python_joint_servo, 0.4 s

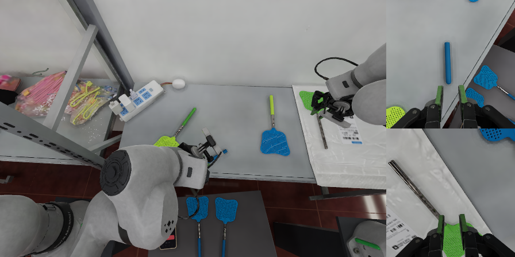R joints 2 6 13 -152 -3 160 -131, 426 -359 57, 5 2 -100, 49 87 4, 27. L joints 11 -71 -99 -156 -116 131 57, 210 66 82, 29 -41 -87, -82 -58 0, 27. Camera 66 71 654, 42 6 -91, 7 -100 -3
right.servo_j([0.027, 0.105, 0.224, -2.645, -0.057, 2.801, -2.287])
right.gripper.move(0.027)
left.servo_j([0.201, -1.247, -1.725, -2.725, -2.027, 2.292, 0.990])
left.gripper.move(0.027)

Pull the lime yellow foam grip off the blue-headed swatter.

right.servo_j([0.101, 0.143, 0.290, -2.560, -0.118, 2.713, -2.313])
